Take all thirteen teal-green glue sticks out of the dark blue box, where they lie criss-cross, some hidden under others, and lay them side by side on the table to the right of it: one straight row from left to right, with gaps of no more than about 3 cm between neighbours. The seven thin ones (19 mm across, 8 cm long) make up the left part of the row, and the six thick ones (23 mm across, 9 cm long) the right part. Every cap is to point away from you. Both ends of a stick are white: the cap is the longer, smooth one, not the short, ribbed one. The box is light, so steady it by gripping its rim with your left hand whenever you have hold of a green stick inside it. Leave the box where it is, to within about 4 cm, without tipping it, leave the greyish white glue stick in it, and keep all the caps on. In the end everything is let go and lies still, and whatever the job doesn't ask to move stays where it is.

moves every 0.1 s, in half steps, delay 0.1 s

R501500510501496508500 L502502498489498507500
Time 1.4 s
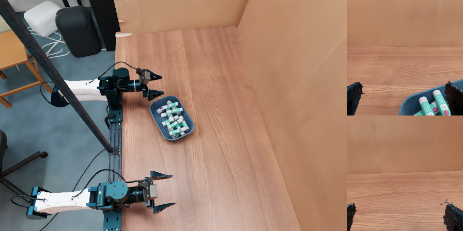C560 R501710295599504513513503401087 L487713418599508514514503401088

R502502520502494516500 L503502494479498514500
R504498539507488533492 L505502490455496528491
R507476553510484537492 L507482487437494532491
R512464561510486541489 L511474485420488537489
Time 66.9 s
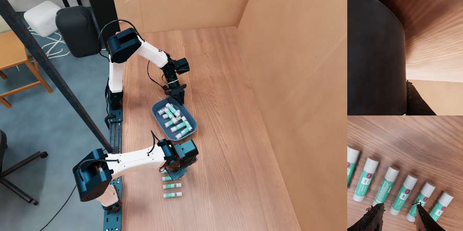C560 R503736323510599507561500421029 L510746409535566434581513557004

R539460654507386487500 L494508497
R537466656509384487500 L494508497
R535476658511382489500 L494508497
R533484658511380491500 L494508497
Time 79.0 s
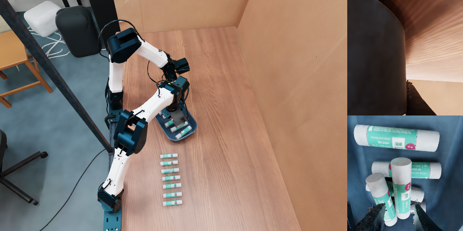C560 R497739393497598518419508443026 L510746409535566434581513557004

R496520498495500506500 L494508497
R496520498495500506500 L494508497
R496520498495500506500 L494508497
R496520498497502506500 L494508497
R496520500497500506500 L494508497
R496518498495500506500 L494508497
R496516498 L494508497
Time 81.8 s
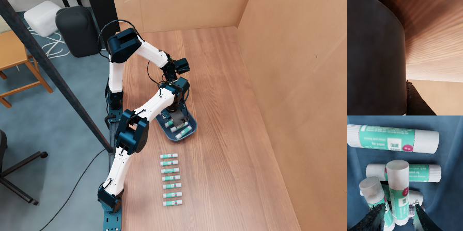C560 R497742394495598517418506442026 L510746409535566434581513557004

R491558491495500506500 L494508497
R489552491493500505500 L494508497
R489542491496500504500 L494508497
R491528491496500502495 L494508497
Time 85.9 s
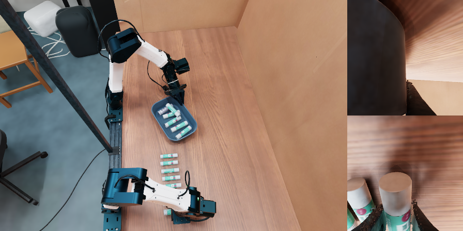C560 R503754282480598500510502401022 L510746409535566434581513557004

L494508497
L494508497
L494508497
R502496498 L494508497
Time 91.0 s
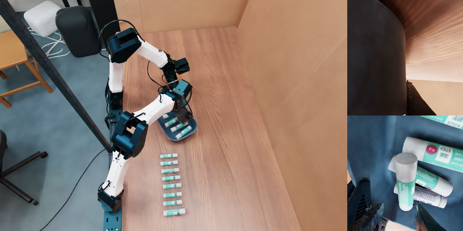C560 R499739402495590543430528434030 L510746409535566434581513557004

R500524496494504503500 L494508497
R498524498496504504500 L494508497
R498524498496504504500 L494508497
R498524498495502506500 L494508497
R498520498496502504500 L494508497
R500520498496502504500 L494508497
R500520498496502504500 L494508497
R500520498496502504500 L494508497
R500520498496502504500 L494508497
R500520498496502504500 L494508497
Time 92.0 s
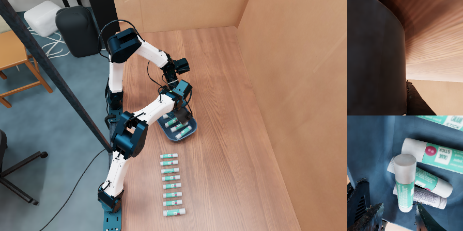C560 R499739401495590543430528434030 L510746409535566434581513557004

R500518498496502504500 L494508497
R500508500 L494508497
L494508497
R502496502 L494508497
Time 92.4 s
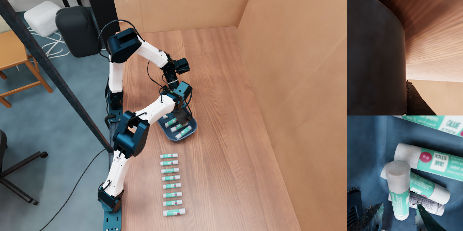C560 R499742401494591541430525434030 L510746409535566434581513557004

R502494502 L494508497
R502494502 L494508497
R502494502 L494508497
R502494502 L494508497
R502494502 L494508497
R502494502 L494508497
R502494502 L494508497
R502494502 L494508497
R504494504 L494508497
R504494504 L494508497
R503504510504498498500 L494508497
R504512518506494499500 L494508497
R503528514504496500500 L494508497
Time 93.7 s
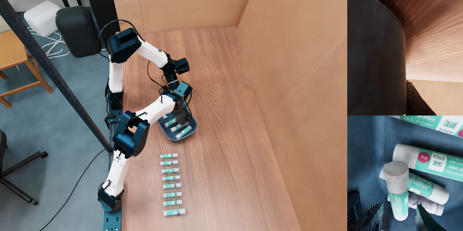C560 R499743401494591541429525434030 L510746409535566434581513557004

R497540508500498502500 L494508497
R495534506 L494508497
R494530503 L494508497
R492524499498498502495 L494508497
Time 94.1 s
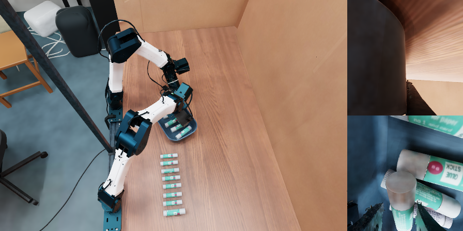C560 R500747403495591542429526434030 L510746409535566434581513557004

R490520497498498504495 L494508497
R490514497498498502490 L494508497
R492514497498498502490 L494508497
R492514497498498502490 L494508497
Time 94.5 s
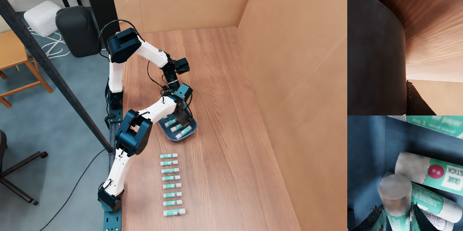C560 R500748403494591542429526434022 L510746409535566434581513557004

R492512497500498502495 L494508497
R492512497500498502495 L494508497
R496472504504498498495 L494508497
R501432510508498497505 L494508497
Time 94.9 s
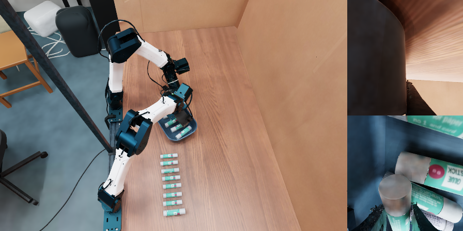C560 R500748403494591542429526434022 L510746409535566434581513557004

R503406508512500497500 L494508497
R511382513520500496500 L494508497
R507386467518490498500 L494508497
R502392420514480499500 L494508497
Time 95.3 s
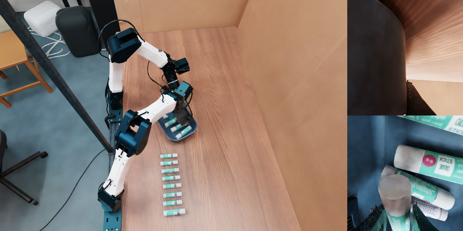C560 R499743402492591540429523433022 L510746409535566434581513557004

R504412370506470499500 L494508497
R509440340498462498500 L494508497
R506462334498456498500 L494508497
R504470336500450496500 L494508497
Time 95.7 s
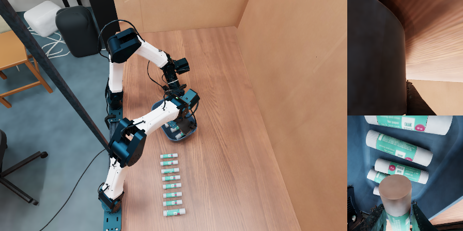C560 R500733380484592535435517426022 L510746409535566434581513557004

R502472337502448496500 L494508497
R506472338505448494500 L494508497
R506478338507446493500 L494508497
R506486336507446493500 L494508497
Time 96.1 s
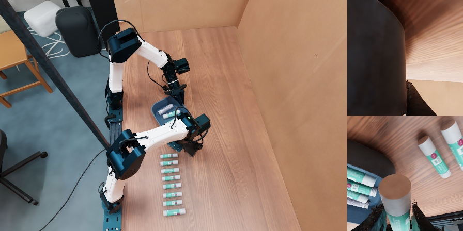C560 R501732350473593526449509414022 L510746409535566434581513557004

R504494332503444490500 L494508497
R506502330501444490500 L494508497
R504508328499444490500 L494508497
R503514323497444492500 L494508497
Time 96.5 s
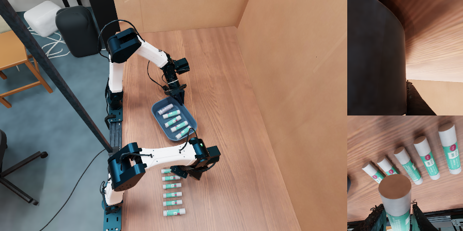C560 R502733322466592519466507406022 L510746409535566434581513557004

R499518321495442493500 L494508497
R497522321492442497500 L494508497
R501522319490442497500 L494508497
R505522318490442497500 L494508497
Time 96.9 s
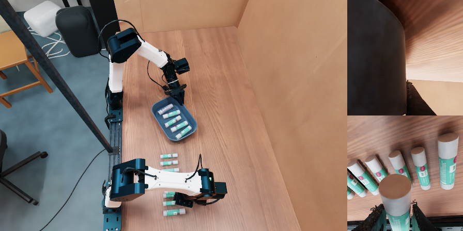C560 R504737294465593510486505401022 L510746409535566434581513557004

R498546357492450501500 L494508497
R494568397494458501500 L494508497
R486568452497470506500 L494508497
R479560488501482508500 L494508497
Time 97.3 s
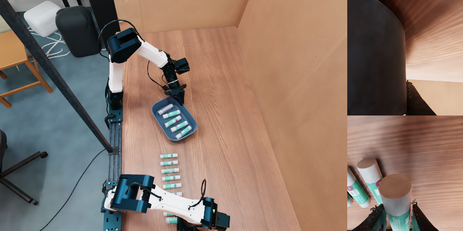C560 R506745272467594499505501400022 L510746409535566434581513557004

R486546501502490504500 L494508497
R490538503500494502500 L494508497
R490524501 L494508497
R488514501 L494508497
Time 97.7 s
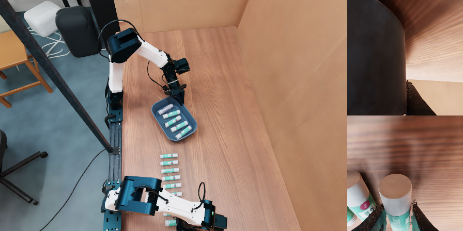C560 R505752271466594497510501400022 L510746409535566434581513557004

R490506501 L494508497
R492506501 L494508497
R492506501 L494508497
R492506501 L494508497
R492506501 L494508497
R492506501 L494508497
R494502501 L494508497
